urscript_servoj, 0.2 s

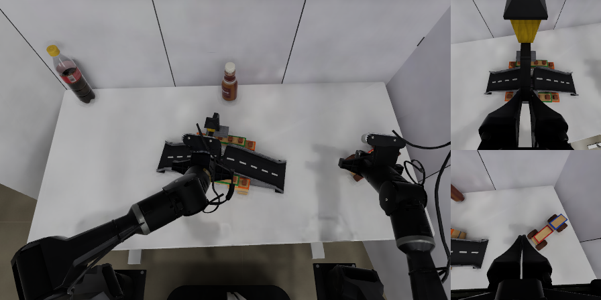R joints -10 58 -44 1 33 -2, 298 -348 181, 72 -9 -69, -13 -99 -1, 0. L joints -59 85 -73 37 58 -64, 287 51 190, 63 -12 -77, -19 -98 0, 11. Camera 2 13 852, 43 -1 -90, -2 -100 0
servoj([-0.1671, 1.0186, -0.7694, 0.0163, 0.5815, -0.0356]) # right
rq_move(255) # right
servoj([-1.0254, 1.4891, -1.2663, 0.6544, 1.0167, -1.1101]) # left
rq_move(228) # left

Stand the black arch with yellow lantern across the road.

servoj([-1.0349, 1.5011, -1.2752, 0.6597, 1.0221, -1.1212]) # left
rq_move(255) # left
